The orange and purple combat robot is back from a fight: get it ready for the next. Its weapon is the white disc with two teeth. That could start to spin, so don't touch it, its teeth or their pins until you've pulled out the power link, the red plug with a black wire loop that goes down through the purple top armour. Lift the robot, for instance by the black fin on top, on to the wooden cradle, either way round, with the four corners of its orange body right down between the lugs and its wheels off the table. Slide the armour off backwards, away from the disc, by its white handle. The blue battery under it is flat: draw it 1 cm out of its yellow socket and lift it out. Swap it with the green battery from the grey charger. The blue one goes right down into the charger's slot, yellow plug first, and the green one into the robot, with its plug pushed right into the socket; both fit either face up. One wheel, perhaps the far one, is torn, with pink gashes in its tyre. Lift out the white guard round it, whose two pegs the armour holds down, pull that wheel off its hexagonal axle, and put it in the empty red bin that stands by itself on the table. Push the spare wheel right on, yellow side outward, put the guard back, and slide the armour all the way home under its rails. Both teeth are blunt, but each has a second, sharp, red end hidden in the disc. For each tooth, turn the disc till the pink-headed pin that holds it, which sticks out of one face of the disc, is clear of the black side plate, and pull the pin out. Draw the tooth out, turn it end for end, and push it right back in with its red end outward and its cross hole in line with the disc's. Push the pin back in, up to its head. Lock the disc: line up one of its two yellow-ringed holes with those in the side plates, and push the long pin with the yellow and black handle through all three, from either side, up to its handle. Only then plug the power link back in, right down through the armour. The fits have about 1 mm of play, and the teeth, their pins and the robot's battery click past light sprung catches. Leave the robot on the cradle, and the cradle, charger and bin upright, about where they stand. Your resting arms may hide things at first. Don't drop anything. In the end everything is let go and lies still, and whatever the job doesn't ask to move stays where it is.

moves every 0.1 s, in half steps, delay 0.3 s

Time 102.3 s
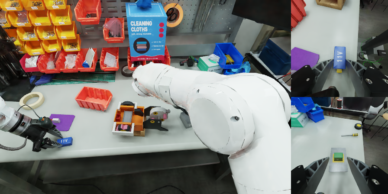C547 R554640366567571522531500405048e537549289 L411662336546589509522499402031e401570257

hold
hold
hold
hold
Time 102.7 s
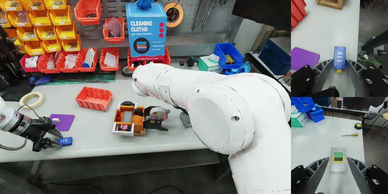C547 R554639366567571522531500405048e537549289 L411662336545589509522499402031e401570258

L500500502500500498517
L500500502500500498517
L500502498500500500515
hold
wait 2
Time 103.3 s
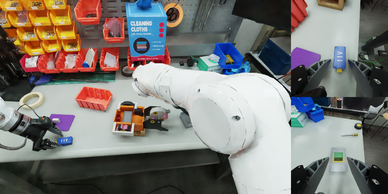C547 R554639366567571522531500405048e537549289 L411661337546588510522500402047e401570258

hold
R512518503 L488482497
R521532507 L482466496
R524530505 L482466502
R520524504 L488476501
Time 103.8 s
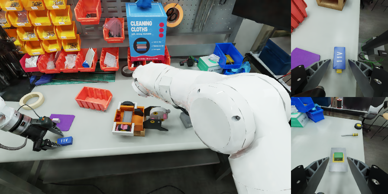C547 R555640366567571522531500405048e538549290 L411661336546588509522499402047e401569257

R516522504 L494482501
R514522502 L496484501
R512516503 L496488501
R510512503 L498490502
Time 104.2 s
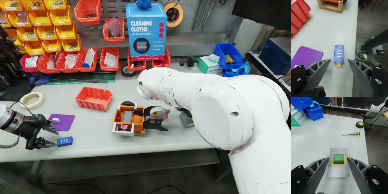C547 R558646367567571522531500405048e539551292 L408655335546588509522499402047e401568257

R508510503 L500494502e507490505
R508512503 L502496502e507488507
R510512503
R508510503
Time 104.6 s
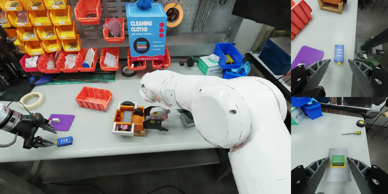C547 R560649368567571522531500405048e540553293 L407654335547588510522499402047e401568256

R506504503500500498460 L501498504
R502502502500500498460
R500498502500500500466
R500500500500500500469
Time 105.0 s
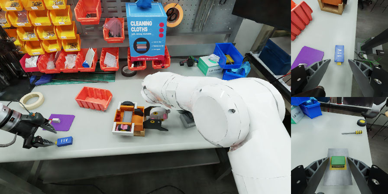C547 R561651368567571522531500405042e541554294 L407654335546588510522499402047e402567257

R500500500500500500469
R500498500500500500469
hold
hold
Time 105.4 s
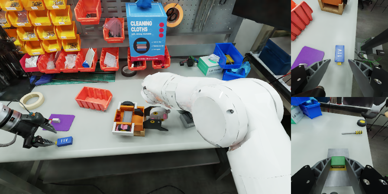C547 R561651368567571521531500405032e541553293 L407654336546588510522500402047e402567257

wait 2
R500478500
R500456500
R500442502
R500442502
R504452499508502515490
R509464495514504530490
R522478485513506538490
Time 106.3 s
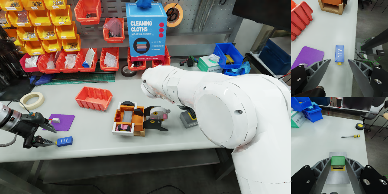C547 R562641368567571521531499405032e544548290 L407654336546588510522500402047e402567257

R525492477511506538490
R529500475510508537490
R529504475510508537490
R529508475509510539490
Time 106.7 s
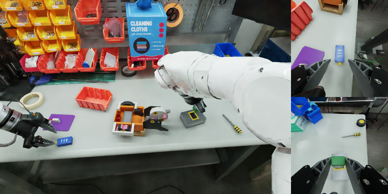C547 R565635366550582527526516405032e558538284 L407654336546588510522500402047e402567257

R529512475507510539490
R529516477505510539490
R529516477505510539490
R529518477503510539490
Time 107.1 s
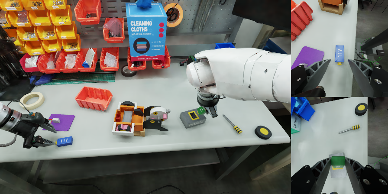C547 R571637362528591531514528405032e579534275 L407654336546588510522500402047e402567257

R527518479501510538490
R527520481501512538490
R527520481501512538490
R527522479499512540490
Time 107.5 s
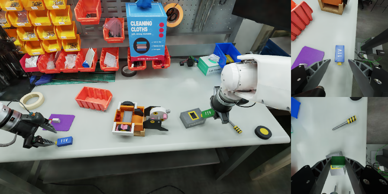C547 R576640358504595532499532405032e598538267 L407654336546588510522500402047e402567257

R527522481497512540490
R528524483495512538490
R528524485495510538490
R526526485495510540490
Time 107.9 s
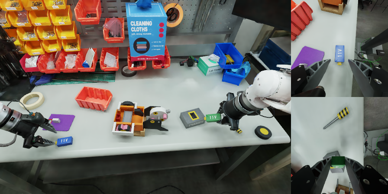C547 R581644354480593532483529406032e613548259 L407654336546588510522500402047e402567257

R526526487493512539490
R524530487491510537490
R522532489489510537490
R517538492487508537490
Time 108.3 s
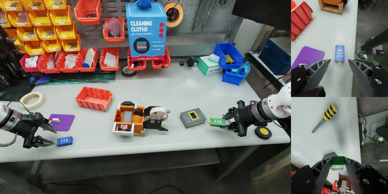C547 R585648350456585530471518406032e621560255 L407654336546588510522500402047e402567257

R512536497490508535490
R510524501493506521490
R508520503499502508490
R501518504
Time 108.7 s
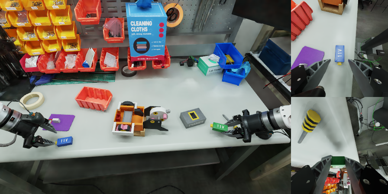C547 R588655348437573526463502407032e625570257 L407654336546588510522500402047e402567257

R502522500
R500516502
R500514502
R500508502
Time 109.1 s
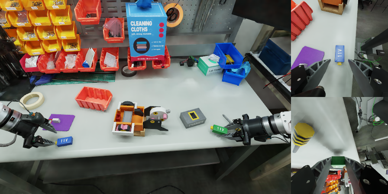C547 R588660348434571526463500407032e624573260 L407654336546588510522500402047e402567257

R502510502
R501512504
R502514502
R500508502
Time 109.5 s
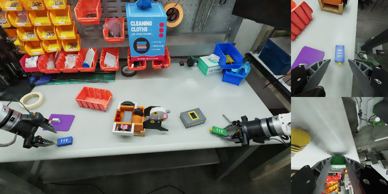C547 R588662348434571526463500407032e624574261 L407654336546588510522500402047e402567257

hold
hold
hold
hold
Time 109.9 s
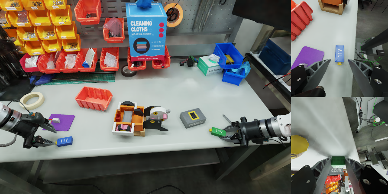C547 R588664348434571526462500407032e624574262 L407654336546588510522500402047e402567257

R500500500498502502517
R500500500498502502517
R502500500500500500515
hold
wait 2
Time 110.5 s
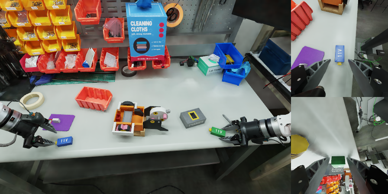C547 R588664348434570527462499407047e624574262 L407654336546588510522500402047e402567257

hold
R498496500494500487500
R496492501489500474500
R489486505490498469500
R492494501486498466500
R492496501486498464500
